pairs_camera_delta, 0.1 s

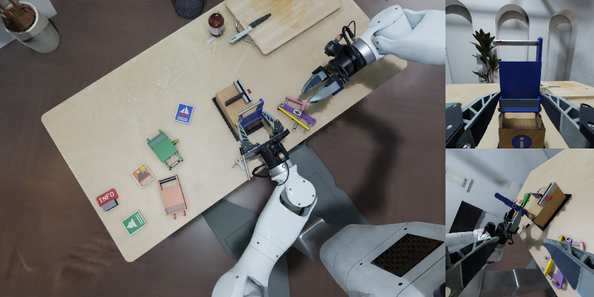R 250 -154 766, -75 57 33, 2 -48 88, 78. L 81 -89 791, -50 -85 15, 86 -50 7, 66. Camera 903, 0 -17 -99

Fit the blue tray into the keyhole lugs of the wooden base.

R: rotation rx=+0.0 ry=-0.1 rz=+0.0 grip=+1 | L: position x=+1 y=+1 z=+5 rotation rx=+0.0 ry=+0.1 rz=+0.2 grip=-40
